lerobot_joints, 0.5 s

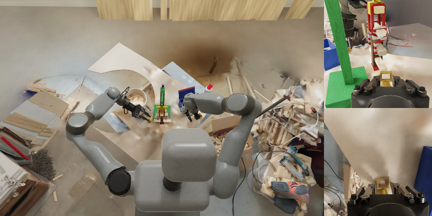R joints 59 69 -120 97 40 -30 -47, 499 -206 6, 13 -25 -96, 92 40 2, 35. L joints 147 45 -88 -68 -70 -26 79, 446 126 93, -36 -81 -46, -92 40 0, 27. Camera -119 35 1295, 47 0 -88, 0 -100 -1
{"right_j1.pos": 58.8, "right_j2.pos": 69.4, "right_j3.pos": -119.7, "right_j4.pos": 96.7, "right_j5.pos": 39.8, "right_j6.pos": -29.6, "right_j7.pos": -46.9, "right_grip.pos": 39, "left_j1.pos": 146.9, "left_j2.pos": 44.8, "left_j3.pos": -88.0, "left_j4.pos": -68.4, "left_j5.pos": -70.0, "left_j6.pos": -26.1, "left_j7.pos": 78.8, "left_grip.pos": 30}

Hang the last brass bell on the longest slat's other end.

{"right_j1.pos": 61.9, "right_j2.pos": 67.6, "right_j3.pos": -119.4, "right_j4.pos": 97.4, "right_j5.pos": 40.5, "right_j6.pos": -27.0, "right_j7.pos": -49.0, "right_grip.pos": 0, "left_j1.pos": 146.9, "left_j2.pos": 44.8, "left_j3.pos": -88.0, "left_j4.pos": -68.4, "left_j5.pos": -70.0, "left_j6.pos": -26.1, "left_j7.pos": 78.8, "left_grip.pos": 0}
